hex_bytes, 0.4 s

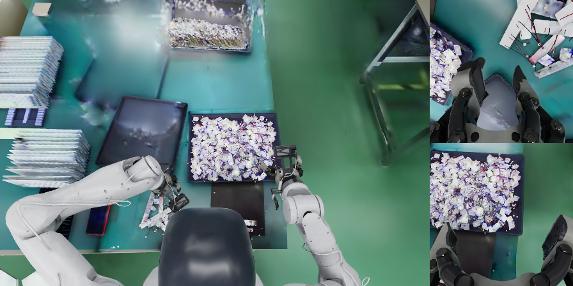R 232 998 376, -10 56 82, 99 2 11, 121. L -165 1135 310, 24 97 5, -79 22 -57, 35. Camera 1220, 0 91 41, 100 0 0

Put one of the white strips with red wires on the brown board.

80080080080080080000087C8018FA68C7CDAF5B72
